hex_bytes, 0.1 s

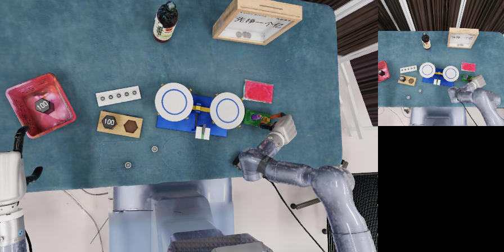R 523 865 72, -23 87 45, 89 0 46, 33, tips -14 95 124, -27 129 139, -29 76 89, -43 78 74, -58 79 61. L -208 696 -25, 38 79 49, -13 -48 87, 104, tips 11 65 141, 23 160 143, 23 80 76, 40 82 68, 57 81 60. Camera 894, 25 97 5, 97 -25 0

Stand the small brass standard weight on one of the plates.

80180380E7FE809804BCB800800800800800800800800800800800800800800800800800800800800800000800800800800800800800800800800800800800800800
